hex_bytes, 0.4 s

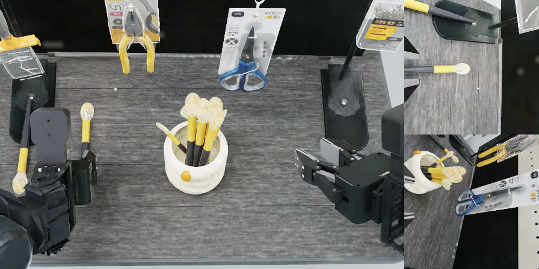R 175 662 319, -49 53 69, 86 18 48, 36. L -186 814 379, -2 71 71, 100 0 3, 26. Camera 875, 2 88 47, 100 -3 0

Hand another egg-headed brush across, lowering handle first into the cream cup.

83675A84D8507D6850A6F85D80B9518127E47EEC25
